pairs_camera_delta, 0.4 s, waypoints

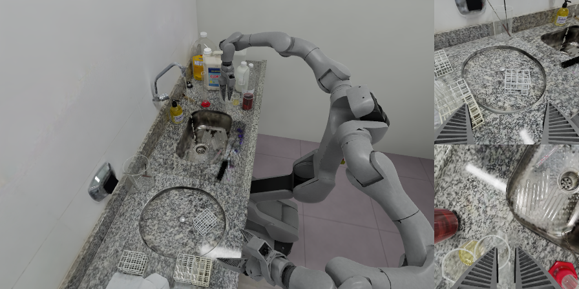R 62 -303 1486, 1 69 72, -95 23 -20, 27. L 51 357 795, -58 3 82, 66 -56 49, 118. Camera 1153, 0 -66 -75

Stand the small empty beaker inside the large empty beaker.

R: position x=-2 y=+9 z=+8 rotation rx=-0.1 ry=-0.1 rz=+0.1 grip=-1 | L: position x=+0 y=+0 z=+0 grip=+2
